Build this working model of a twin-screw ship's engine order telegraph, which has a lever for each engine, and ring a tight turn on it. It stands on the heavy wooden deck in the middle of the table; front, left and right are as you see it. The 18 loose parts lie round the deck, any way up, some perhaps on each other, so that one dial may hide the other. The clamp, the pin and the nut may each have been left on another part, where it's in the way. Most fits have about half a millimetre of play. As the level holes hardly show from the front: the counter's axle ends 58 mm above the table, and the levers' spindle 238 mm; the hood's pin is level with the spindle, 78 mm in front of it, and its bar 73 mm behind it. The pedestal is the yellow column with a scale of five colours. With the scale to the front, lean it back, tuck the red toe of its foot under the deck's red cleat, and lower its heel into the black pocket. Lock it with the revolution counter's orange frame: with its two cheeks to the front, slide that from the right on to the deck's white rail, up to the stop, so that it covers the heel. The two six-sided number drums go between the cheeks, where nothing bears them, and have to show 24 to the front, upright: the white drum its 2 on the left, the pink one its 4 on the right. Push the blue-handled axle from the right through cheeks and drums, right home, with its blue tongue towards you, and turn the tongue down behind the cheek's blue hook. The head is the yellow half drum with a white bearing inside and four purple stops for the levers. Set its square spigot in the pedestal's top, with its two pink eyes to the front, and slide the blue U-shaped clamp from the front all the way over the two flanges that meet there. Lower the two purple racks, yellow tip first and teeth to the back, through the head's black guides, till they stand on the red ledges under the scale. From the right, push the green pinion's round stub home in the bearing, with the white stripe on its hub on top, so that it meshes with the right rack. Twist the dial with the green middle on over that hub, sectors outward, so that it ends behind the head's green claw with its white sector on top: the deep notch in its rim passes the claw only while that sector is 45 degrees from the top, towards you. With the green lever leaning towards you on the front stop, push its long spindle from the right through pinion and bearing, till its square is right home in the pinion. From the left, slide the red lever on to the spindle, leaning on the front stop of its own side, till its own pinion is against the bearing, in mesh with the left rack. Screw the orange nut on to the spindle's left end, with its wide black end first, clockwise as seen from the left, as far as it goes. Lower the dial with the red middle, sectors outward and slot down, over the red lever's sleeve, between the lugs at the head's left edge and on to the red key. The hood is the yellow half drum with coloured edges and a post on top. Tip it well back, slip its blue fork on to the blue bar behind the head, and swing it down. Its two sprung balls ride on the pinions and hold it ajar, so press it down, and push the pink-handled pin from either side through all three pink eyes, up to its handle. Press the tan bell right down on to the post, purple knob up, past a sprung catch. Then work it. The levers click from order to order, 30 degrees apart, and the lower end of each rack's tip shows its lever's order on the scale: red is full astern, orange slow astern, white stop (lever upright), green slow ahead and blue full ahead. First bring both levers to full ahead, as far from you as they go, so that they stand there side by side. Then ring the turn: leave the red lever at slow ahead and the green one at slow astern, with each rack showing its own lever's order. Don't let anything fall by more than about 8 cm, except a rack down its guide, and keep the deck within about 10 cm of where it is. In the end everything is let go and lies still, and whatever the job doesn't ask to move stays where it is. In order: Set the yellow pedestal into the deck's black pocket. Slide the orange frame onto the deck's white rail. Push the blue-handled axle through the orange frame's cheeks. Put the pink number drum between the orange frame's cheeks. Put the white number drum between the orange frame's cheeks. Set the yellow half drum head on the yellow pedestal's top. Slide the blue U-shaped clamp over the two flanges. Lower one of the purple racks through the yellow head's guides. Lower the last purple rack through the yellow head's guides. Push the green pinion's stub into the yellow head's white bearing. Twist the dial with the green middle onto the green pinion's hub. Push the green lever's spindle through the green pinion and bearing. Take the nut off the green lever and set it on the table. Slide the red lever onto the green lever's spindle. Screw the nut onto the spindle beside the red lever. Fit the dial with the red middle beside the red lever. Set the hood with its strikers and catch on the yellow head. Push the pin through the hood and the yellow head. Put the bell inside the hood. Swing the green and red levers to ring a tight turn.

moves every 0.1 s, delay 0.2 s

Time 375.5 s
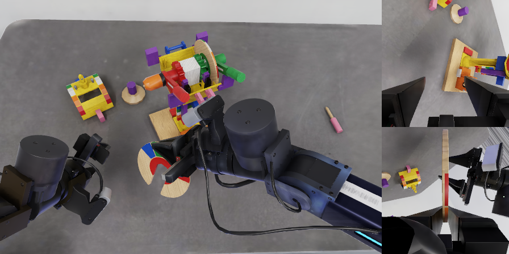C560 R485611307416543533448453429005 L456638313527570566552431551058

R498465521507508497496 L489492503498490491500
R500479514505505498496 L494494502499494494500
R501483515505506497496 L494494501499494494500
R500478520506507495496 L491494501499491492500
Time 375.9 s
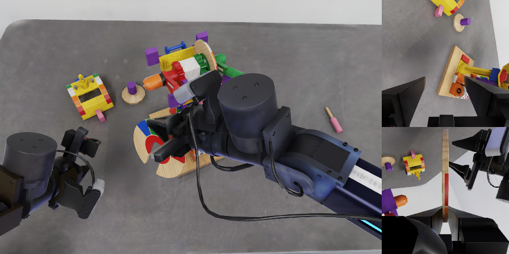C560 R484602312419543540442458430005 L452637314525569568542429557058

R501468526508509495496 L488492502499489491500
R502470527507510495496 L488491502499489490500
R504474529507511493496 L489491502499489490500
R505477529507511493496 L489492501499490491500
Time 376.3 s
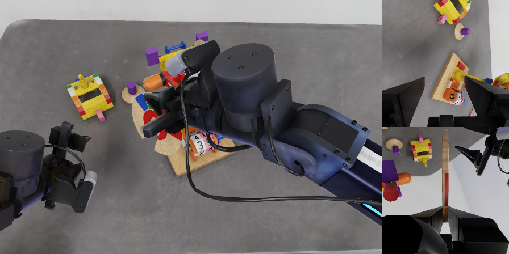C560 R483591320425542551435467432005 L448635315522568570528427562058

R508480532507512492496 L488492501499489490500
R508483536506513491496 L487491500499488489500
R508488533505512492496 L490491500499490490500
R508497534504511491496 L490492500500490490500
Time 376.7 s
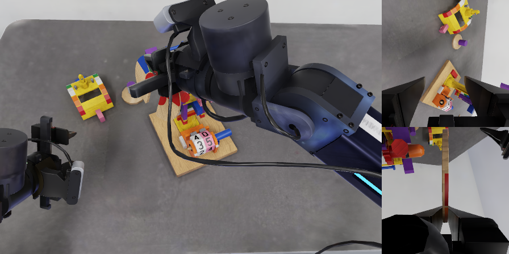C560 R484581330436543563425478438005 L442632316518567572511425566058

R509501538503512490496 L488492499500489490500
R508503535503511491496 L489492499500490491500
R507512532501509492496 L489492499500490490500
R504518533500508492496 L488491498501489489500
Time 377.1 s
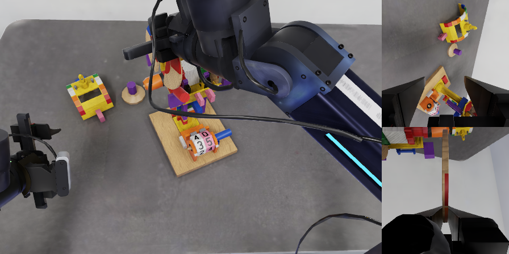C560 R486579343449545573415489448005 L437630316514565575494425566058

R504519530500507493496 L490491498501490491500
R502524523499505495496 L490491498501490490500
R501522518500504497496 L489491498501489490500
R500521516500503497496 L490491497501490491500
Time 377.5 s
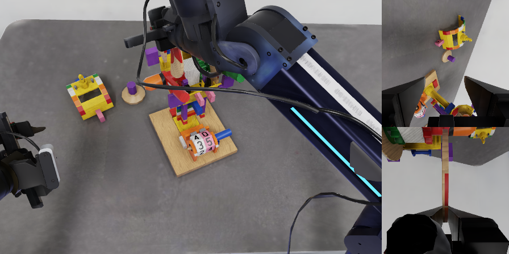C560 R488585354459550577411496455005 L432627316510563577477427564058

R500514511500503498496 L490491497501490490500
R501505506 L489492496502490490500
R501501504 L491492497502491491500
R501501504 L496494498501494494500
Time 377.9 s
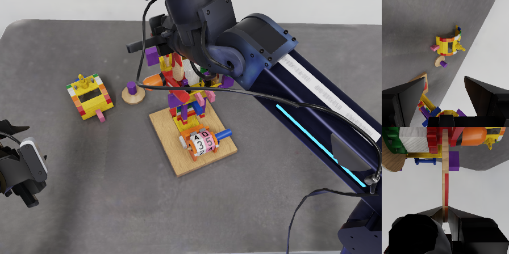C560 R488591357462552577410499457005 L427625315505562578460429559058

R501501504 L497495498501495494500
R501501504 L496494498502495494500
R500501503 L495494497502494494500
R500501502 L496494497502495494500
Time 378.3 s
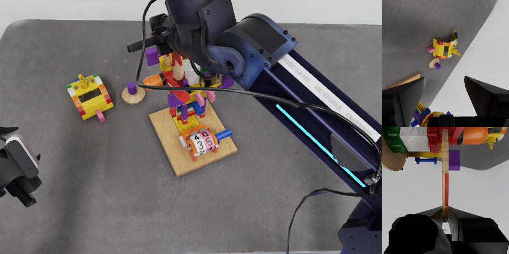C560 R488591358463551578409499458005 L424624314502561579450432554058

L495494498502494494500
L497494499502496495500
L500495499501498497500
L502496499
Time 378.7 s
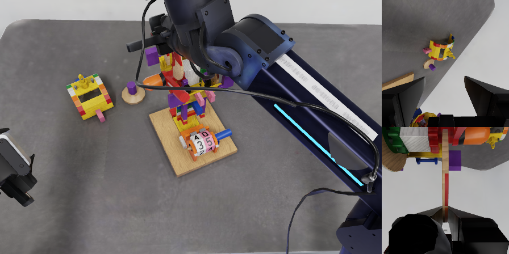C560 R488592358464551578409499458005 L422622313500560580443434549058

L502497500
L501498500
L501497500
L501498500
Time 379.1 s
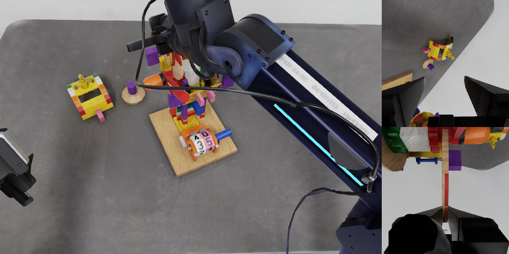C560 R488591358464551578409499458005 L422622313500560580441435548058

hold
hold
hold
hold
R501503500
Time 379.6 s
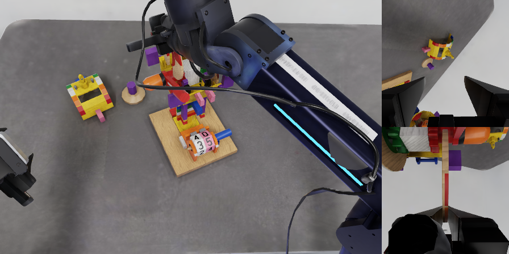C560 R488591358464551578409499458005 L422622313500559581441435548058

R501506500
R501509499
R501507499
R501507499
R500510499
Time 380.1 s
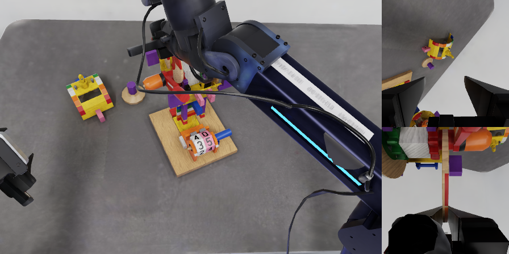C560 R488595358464552578409499459005 L422621313500559581441435548058

R500513499
R500513500
R500508499
R500505499
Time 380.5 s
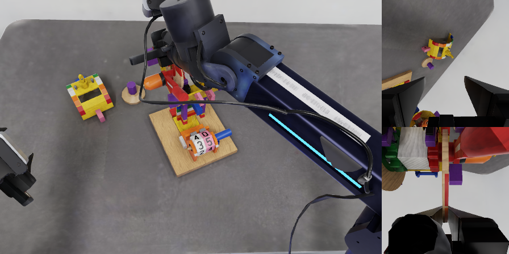C560 R488599358464552578409500459005 L422621313500559581441435548058

R501504499
R501505499
R501505499
R500505499
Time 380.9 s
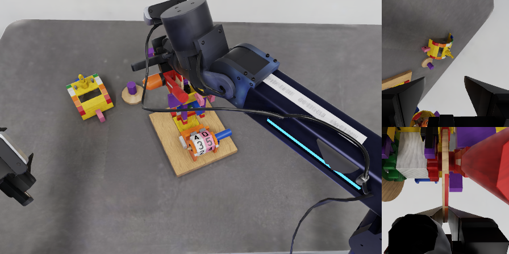C560 R488603358464552578409499459005 L422621313500559581441435548058

R500503499
R500503499
R501505499
R501506499
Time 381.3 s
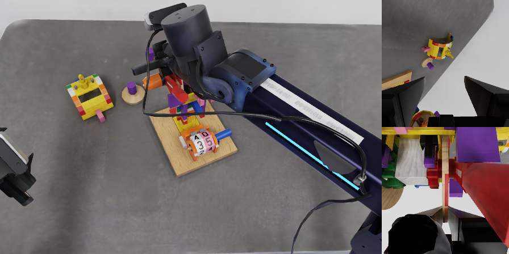C560 R488605358464551578409499459005 L422621313500559581441435548058

R500503499
hold
R501498499
R501498499
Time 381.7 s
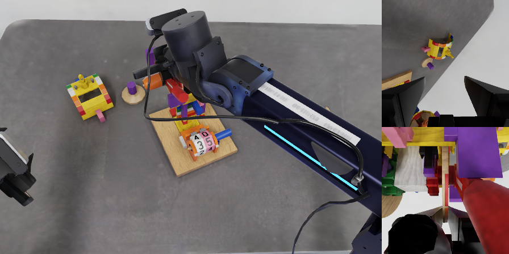C560 R488608358464552578409499459005 L422621313500559581441435548058

R500498499
hold
hold
hold
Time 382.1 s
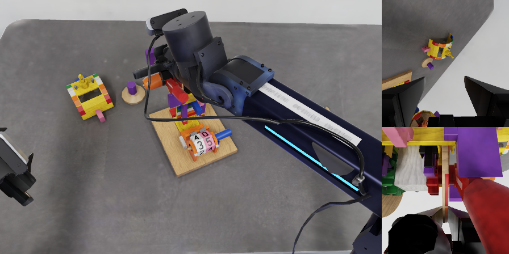C560 R488607358464551578409499459005 L422621313500559581441435548058

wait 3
R500503499499500499496
R500506499
R500508499
R500509500
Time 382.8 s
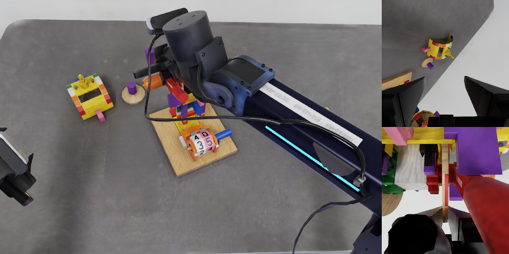C560 R488607358464551578409499459005 L422621313500559581441435548058

R500505500
R500503500
R500503500
R500503500
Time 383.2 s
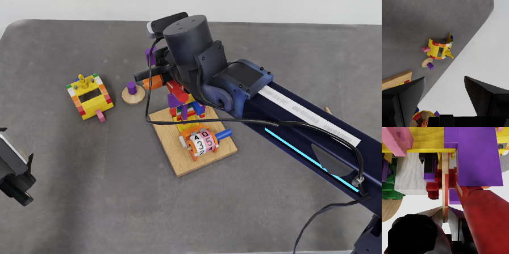C560 R488609358464551578409499459005 L422621313500559581441435548058

R500503500
R500503500
R500503500
R500503500
R500503500
R500502500
R500502500
R500502500
R500502500
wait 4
R500500500 L505498514499504496478
R500499500 L510497529498507492478
R500498500 L513494535498508490487
R500498500501500500517 L512494535499508489500
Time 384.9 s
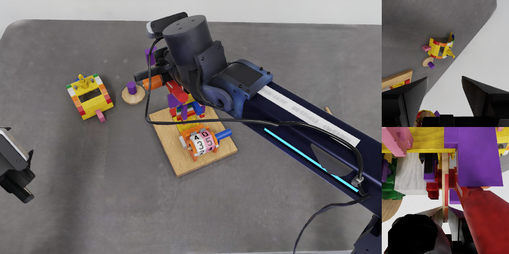C560 R488609358464551578409499459005 L423622316504561580440438550045

R501498500501500501517 L511496536499508488500
R500497500501500501513 L510498534499508489500
R499492501 L509500535499508489500
R499491501 L508502536499508488500
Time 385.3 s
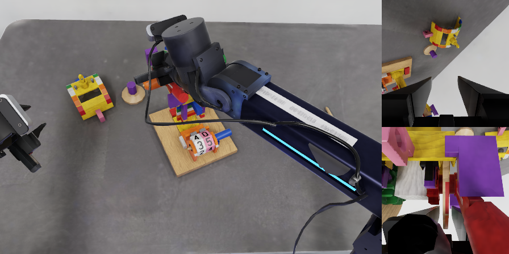C560 R488611358465553577409500459019 L427622329520562576437448558038

R499491501 L507504533499507489500
R503487492 L505506533499507489500
R508484484 L504507535499508488500
R509485481 L503509531499507488500
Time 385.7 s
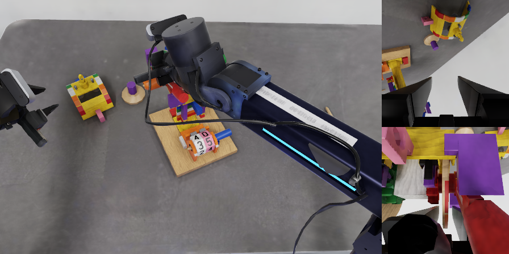C560 R488610358465552578409500459020 L429624342536560572436459566038

R506494489 L502512529499507488500
R503501496 L501514531499507487500
R502504498 L500514527499507488500
R510495489 L499516524499507488500
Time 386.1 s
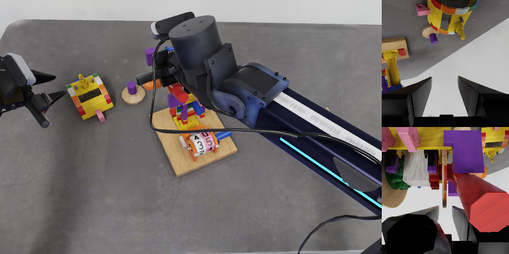C560 R490604353463550579409499458020 L430629354550555567437471572038

R519486480 L498518524500507488500
R522480477499500501500 L497521523499506488500
R527483481499501502500 L496523520499506488500
R531491483498502501500 L495524518499507487500
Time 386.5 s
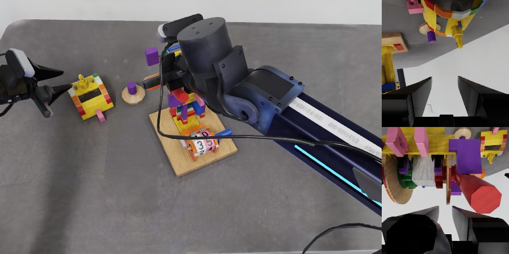C560 R493603350464551578409499458020 L429635362562548562438480576038

R532491485498502501500 L494526516499507488500
R533492485498503501500 L494528514499507488500
R535494485498503502500 L493530512500507487500
R534496485498503501500 L493530509499506487500
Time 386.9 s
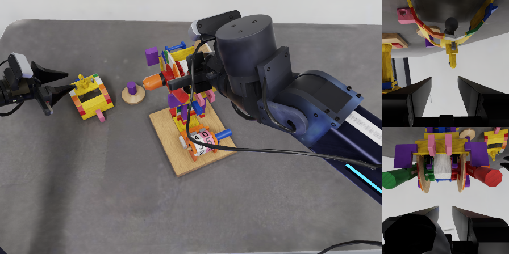C560 R506595343465550579408497461020 L426646370574537556442492581038

R534497486498503502500 L496518505499504492500
R535500486498503502500 L500505502500502497500
R534501486498504501500
R534503486498504501500 L502502500
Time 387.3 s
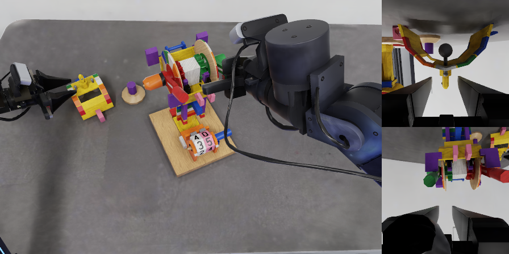C560 R517593338467550580406495465020 L424655373581528552446500584038

R535505486498505502500 L502503499
R534506486498505502500 L501503499
R533508486498505502500 L501503499
R534511486497505502500 L501503499
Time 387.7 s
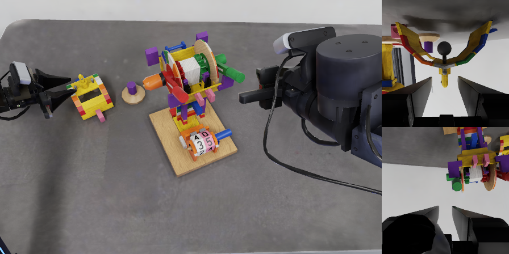C560 R533593333472551582404493472020 L424654373581527552447499585038

R532512486497506501500 L501502500
R531513485498506501500
R532516485498507502500
R531516485497506502500
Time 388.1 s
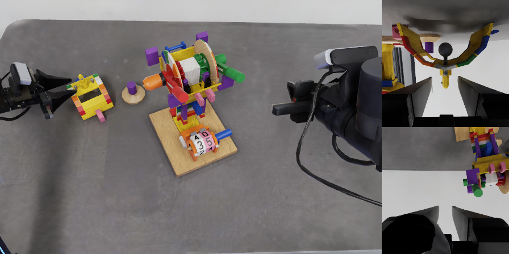C560 R546597328479552583402490481020 L424654373581527551447500585038

R529518485497507502500
R528521485497507502500
R527521486497507502500
R525522485497507503500
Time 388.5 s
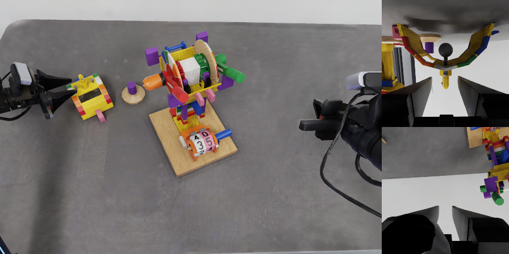C560 R558603323486554583401488492020 L424654373582527551447500585038

R523524484497507503500
R521522484498507502500
R513514489499504501500
R509512491499503502500
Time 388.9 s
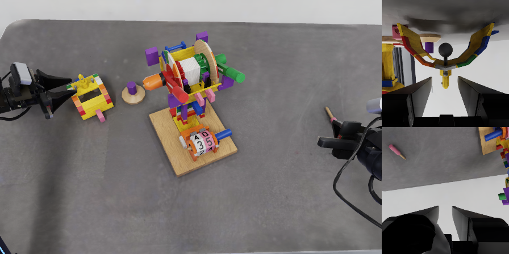C560 R569611318494557582401485503020 L424654373582527551447500585038

R508513491499503502500
R508512490499503502500
R506510491499502501500
R504508493499502501500
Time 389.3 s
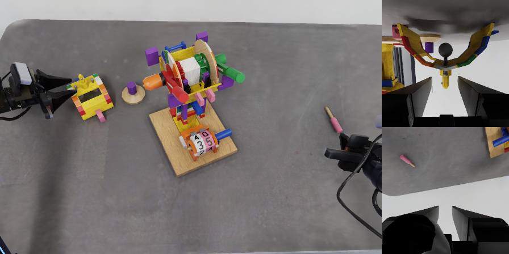C560 R573616315498558582402483509020 L424654373582527551447500585038

R504508494
R504507494500502501500
R503507494
R503506495500501501500
